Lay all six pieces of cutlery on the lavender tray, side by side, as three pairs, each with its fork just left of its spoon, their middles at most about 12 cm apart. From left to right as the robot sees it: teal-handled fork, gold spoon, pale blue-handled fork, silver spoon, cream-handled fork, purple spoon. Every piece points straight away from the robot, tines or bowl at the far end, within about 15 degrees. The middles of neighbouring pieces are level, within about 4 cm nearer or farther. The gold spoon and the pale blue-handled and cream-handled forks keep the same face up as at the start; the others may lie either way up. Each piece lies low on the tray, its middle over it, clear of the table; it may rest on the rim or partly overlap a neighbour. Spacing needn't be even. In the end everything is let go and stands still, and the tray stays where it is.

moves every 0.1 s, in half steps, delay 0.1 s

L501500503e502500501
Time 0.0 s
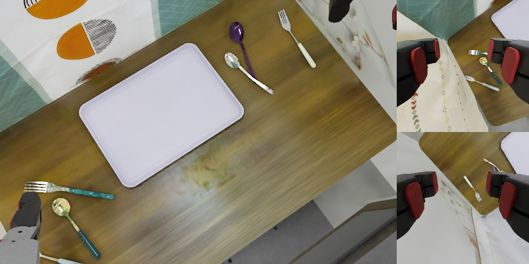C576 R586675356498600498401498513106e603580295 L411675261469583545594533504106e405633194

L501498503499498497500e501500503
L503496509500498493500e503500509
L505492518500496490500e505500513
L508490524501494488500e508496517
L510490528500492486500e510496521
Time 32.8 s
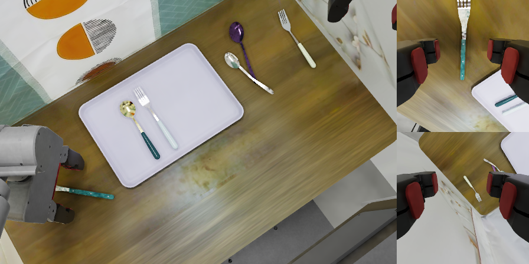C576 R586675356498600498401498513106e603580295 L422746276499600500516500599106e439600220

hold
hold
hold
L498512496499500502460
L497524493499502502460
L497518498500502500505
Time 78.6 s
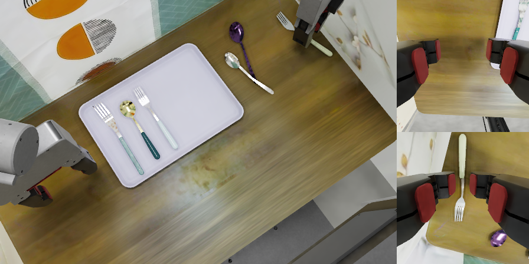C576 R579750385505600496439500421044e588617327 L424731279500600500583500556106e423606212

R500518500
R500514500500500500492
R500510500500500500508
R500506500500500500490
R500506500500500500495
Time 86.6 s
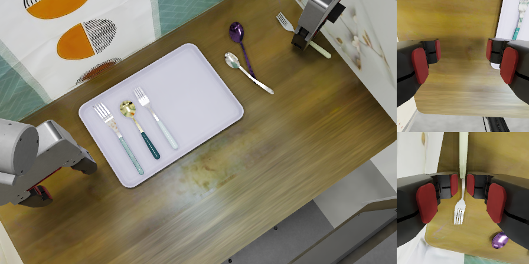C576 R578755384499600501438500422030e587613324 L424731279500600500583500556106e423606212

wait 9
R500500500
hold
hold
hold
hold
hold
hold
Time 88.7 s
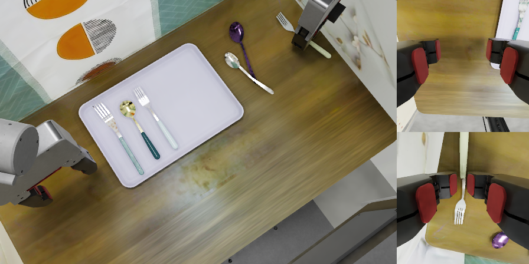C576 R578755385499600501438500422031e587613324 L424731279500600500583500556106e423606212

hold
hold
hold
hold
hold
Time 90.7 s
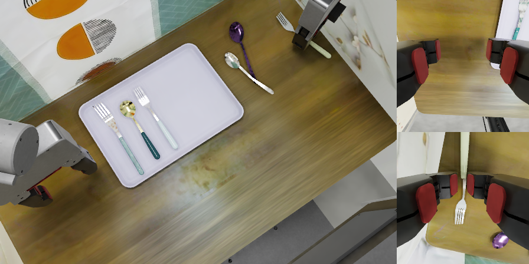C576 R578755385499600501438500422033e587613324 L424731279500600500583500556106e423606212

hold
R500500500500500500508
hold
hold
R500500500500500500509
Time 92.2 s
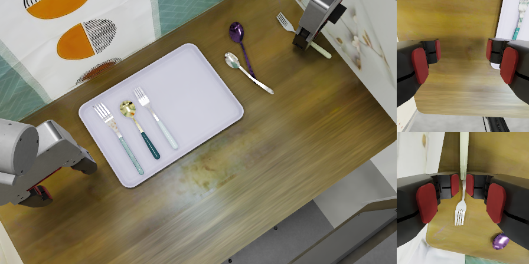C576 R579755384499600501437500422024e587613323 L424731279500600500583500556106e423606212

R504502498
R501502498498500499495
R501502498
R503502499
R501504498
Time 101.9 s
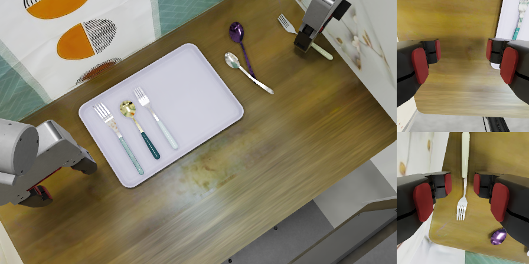C576 R580750384500600501437500422053e588610322 L424731279500600500583500556106e423606212

hold
R500500500500500500512
hold
R500500500500500500506
R500500500500500500510
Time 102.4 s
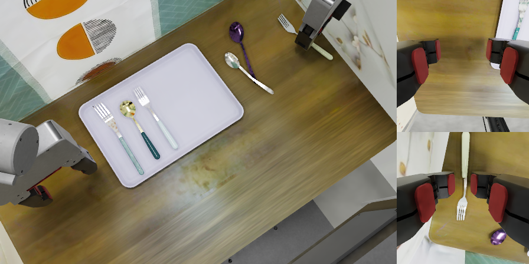C576 R580750384500600501437500422050e588610322 L424731279500600500583500556106e423606212

hold
R502504497
R503506492500500500496
R503506492500500500491
R502506494500500500516
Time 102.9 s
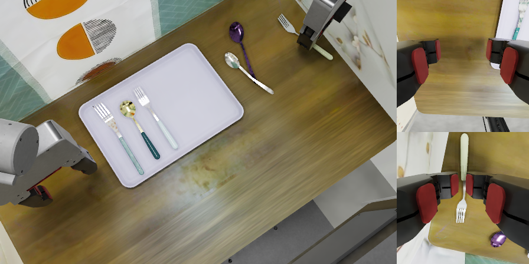C576 R581751382500600500437500422038e588610322 L424731279500600500583500556106e423606212

R502506494
R502504497
R500504500502500501509
R500504500502500501492
R500504500
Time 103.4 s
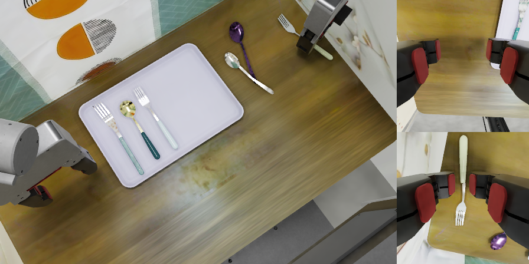C576 R581753381500600501437500423031e587610321 L424731279500600500583500556106e423606212

R500506500500500500522
R500506500
R499504502500500500507
R500504500
R498506499
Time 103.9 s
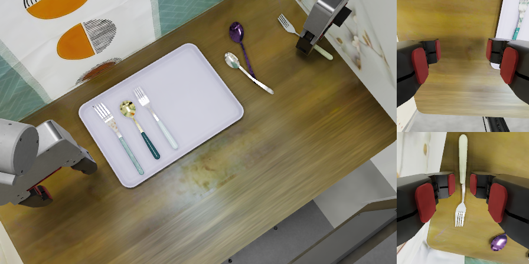C576 R581754381500600501437500423030e587610321 L424731279500600500583500556106e423606212

R500506500500500500515
R500506500500500500492e507498507
R500504500500500500494
R500504500500500500512
hold
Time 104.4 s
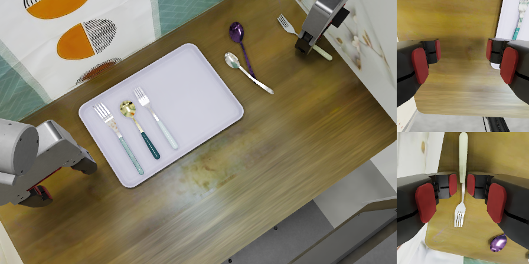C576 R580755381499600501437500422024e588610322 L424731279500600500583500556106e423606212

R500504500500500500506
hold
R500502500500500500494
R501502498
R500502500500500500511
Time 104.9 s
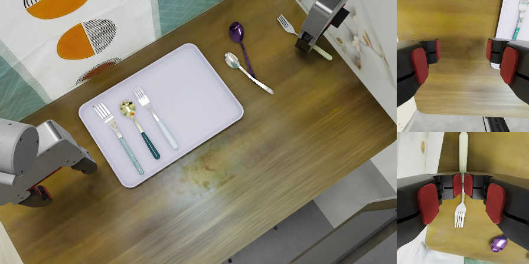C576 R580755382499600501437500422016e588610322 L424731279500600500583500556106e423606212

hold
R500502500500500500505
hold
R500500500500500500507
hold
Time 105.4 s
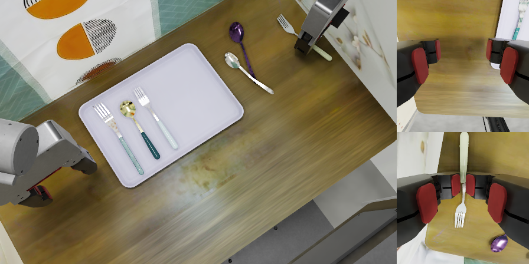C576 R580755382499600501437500422016e588610322 L424731279500600500583500556106e423606212

hold
hold
R500498500
R500496500
hold
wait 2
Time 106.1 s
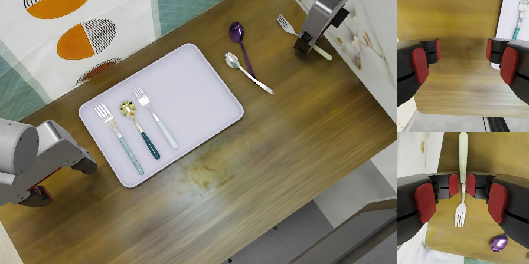C576 R580755382499600501437500423021e588610322 L424731279500600500583500556106e423606212

hold
hold
hold
hold
hold
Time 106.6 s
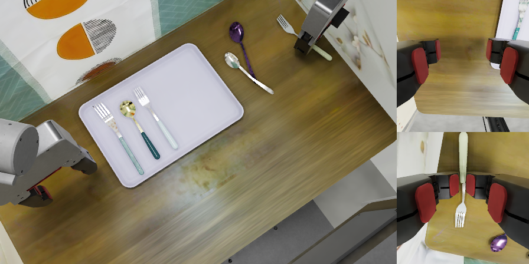C576 R580755381499600501437500422019e588610322 L424731279500600500583500556106e423606212

hold
hold
hold
hold
hold
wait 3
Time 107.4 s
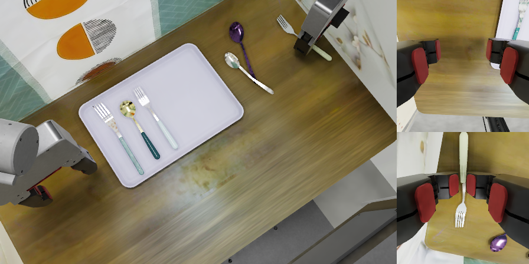C576 R580755381499600501437500422020e588610322 L424731279500600500583500556106e423606212

hold
hold
hold
hold
hold
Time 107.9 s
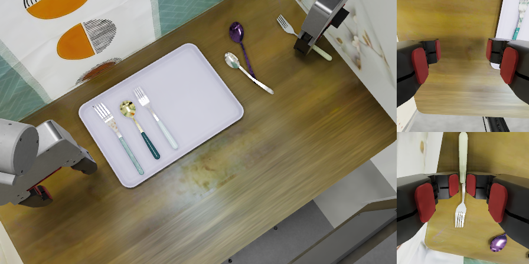C576 R580755381499600501437500422017e588610322 L424731279500600500583500556106e423606212

hold
hold
hold
hold
hold
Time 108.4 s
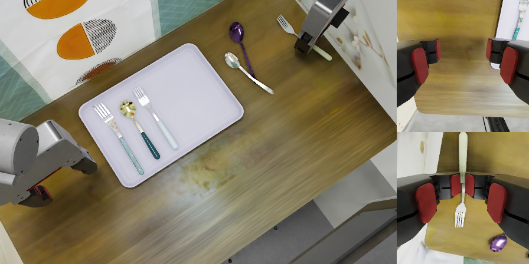C576 R580755381499600501437500422011e588610322 L424731279500600500583500556106e423606212

R500500500500500500505
hold
hold
hold
hold
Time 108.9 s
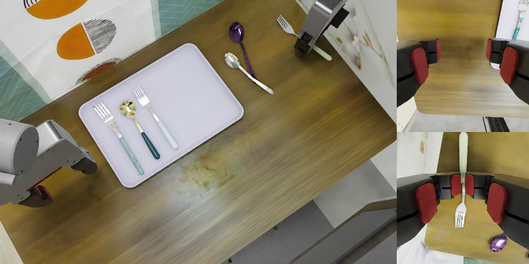C576 R580755381499600501437500422011e588610322 L424731279500600500583500556106e423606212

hold
hold
hold
R500500500500500500505
R500500500500500500511
R500500500500500500507
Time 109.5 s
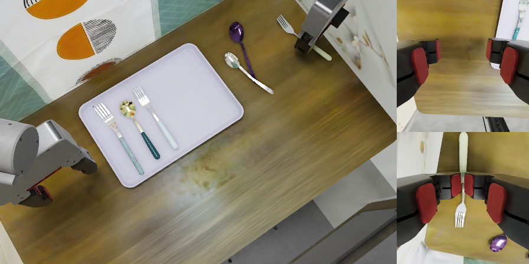C576 R580755381499600501437500422010e588610322 L424731279500600500583500556106e423606212

R500500500500500500511
R500500500500500500511
R500500500500500500509
R500500500500500500511
R500500500500500500505
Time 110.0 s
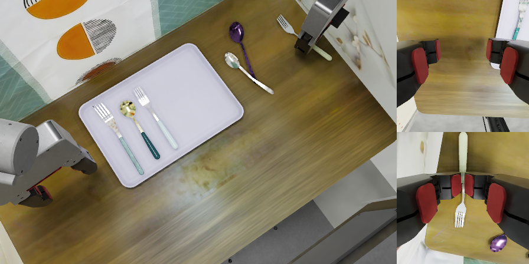C576 R580755381499600501437500422009e588610322 L424731279500600500583500556106e423606212

R500500500500500500511
R500500500500500500507
R500498500500500500511
R500494500500498500511
R500492500500498500511
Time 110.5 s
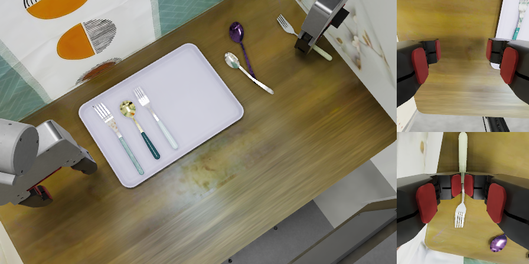C576 R580755381499600501437500422009e588610322 L424731279500600500583500556106e423606212

R500490500500500500511
R500490500498500499510
R500492500498500499511
R500496500500500500511
R501500498500500500511
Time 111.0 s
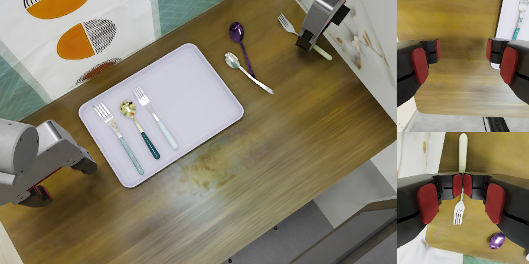C576 R580753382500600500438500422011e588610322 L424731279500600500583500556106e423606212

R500500500500500500508
R500500500500500500510
hold
hold
hold
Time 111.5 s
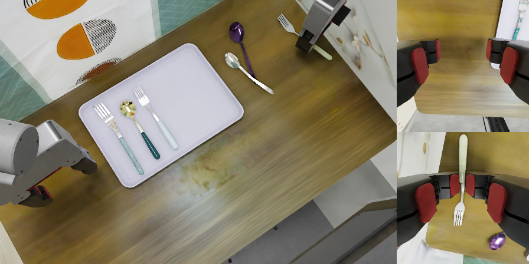C576 R580753381500600500437500422019e588610322 L424731279500600500583500556106e423606212

hold
hold
hold
hold
R500500500500500500506
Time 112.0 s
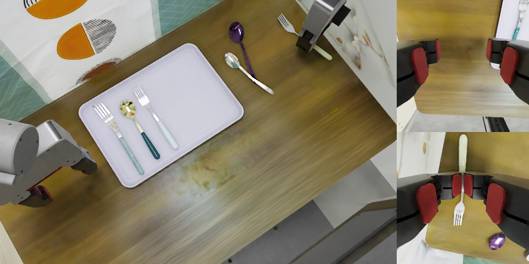C576 R580753381500600500437500422009e588610322 L424731279500600500583500556106e423606212

R500500500500500500507
R500500500500500500511
R500500500500500500511
R500500500500500500509
R500498500500500500511
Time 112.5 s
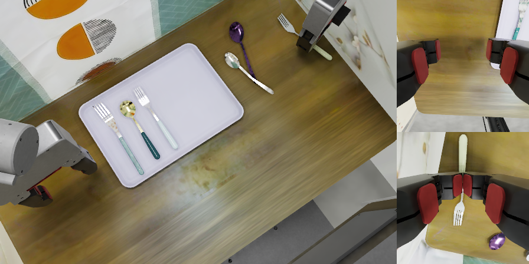C576 R580753381500600500437500422008e588610322 L424731279500600500583500556106e423606212

R500500500500500500511
R498500499500500500510
R500500500500500500511
hold
hold
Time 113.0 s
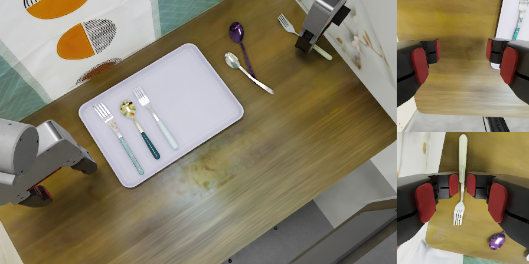C576 R580753381500600500437500422021e588610322 L424731279500600500583500556106e423606212

hold
hold
hold
hold
R500500500500500500506
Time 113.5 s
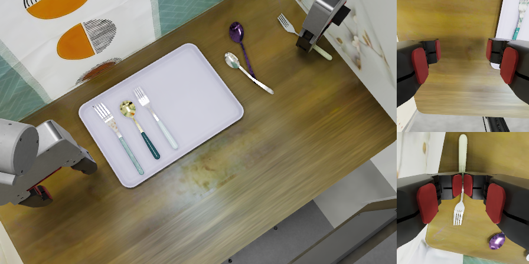C576 R580753381500600500437500422008e588610322 L424731279500600500583500556106e423606212

R500500500500500500507
R500496500500500500527
R500492500500500500527
R500494500500500500515
R500498500500500500527
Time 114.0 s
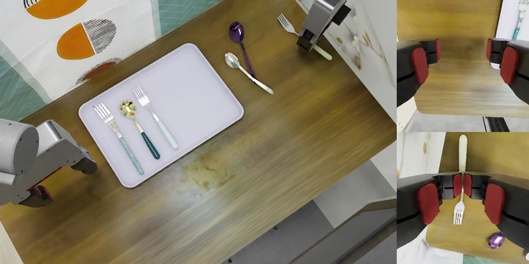C576 R580752381500600500438500422029e588609322 L424731279500600500583500556106e423606212

hold
R500500500500500500512
hold
hold
R500500500500500500516
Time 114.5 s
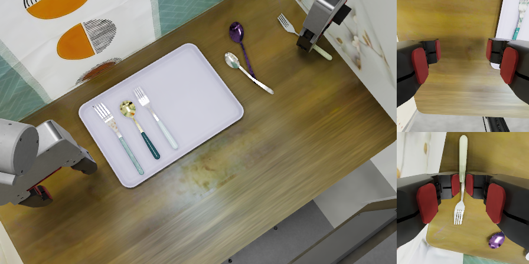C576 R580752381500600500438500422037e588609322 L424731279500600500583500556106e423606212

hold
R500500500500500500505
R500500500500500500514
hold
R500500500500500500506
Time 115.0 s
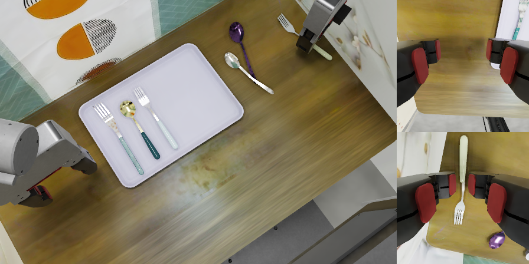C576 R581752381500600500438500422039e588609322 L424731279500600500583500556106e423606212

R500500500500500500508
hold
R500500500500500500514
hold
hold
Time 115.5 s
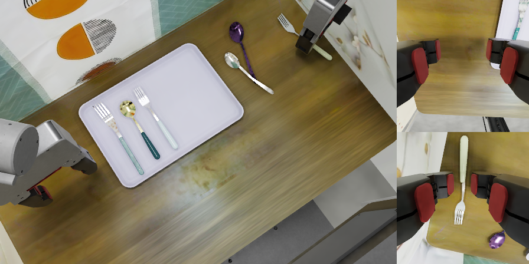C576 R581752382500600500438500422036e588609322 L424731279500600500583500556106e423606212

R500500500500500500519
hold
R500500500500500500507
R500500500500500500506
hold
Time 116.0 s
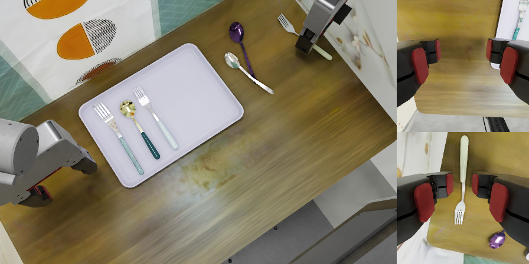C576 R581752382500600500438500422038e588609322 L424731279500600500583500556106e423606212

R500500500500500500515
hold
hold
R500500500500500500518
hold
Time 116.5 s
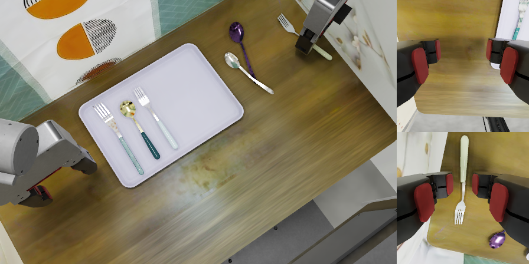C576 R581752382500600501438500422045e588609321 L424731279500600500583500556106e423606212

R500500500500500500507
R500500500500500500508
hold
R500500500500500500514
hold
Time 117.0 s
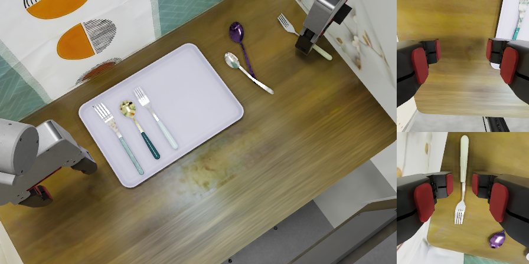C576 R581752382500600501438500422049e588609321 L424731279500600500583500556106e423606212

hold
R500500500500500500515
hold
R500500500500500500505
R500500500500500500514
